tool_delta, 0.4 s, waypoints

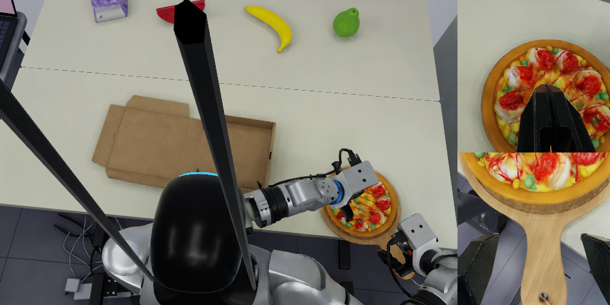R 359 885 172, -29 83 48, 88 3 47, 69. L 290 845 284, 74 62 25, 32 -1 -95, 0. Camera 927, 0 91 40, 100 0 0

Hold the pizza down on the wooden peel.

R500504495499500499501 L498502502500499500500
